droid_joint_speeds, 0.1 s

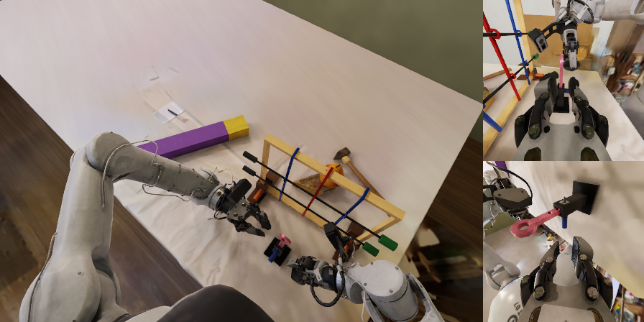R joints 13 -45 -11 -103 61 31 50, 350 -12 125, -18 67 -72, 5 -72 -69, 24. L joints -11 -40 52 -92 36 -29 69, 372 103 142, 7 -99 14, -100 -6 6, 18. Camera 177 17 868, 38 33 -86, 66 -75 0

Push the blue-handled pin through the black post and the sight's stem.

[0.59, 0.65, -0.07, -0.52, -0.78, -0.03, 0.20, 0.80, -0.20, 0.30, 0.32, -0.42, -0.85, -0.50, -1.36, 0.85]
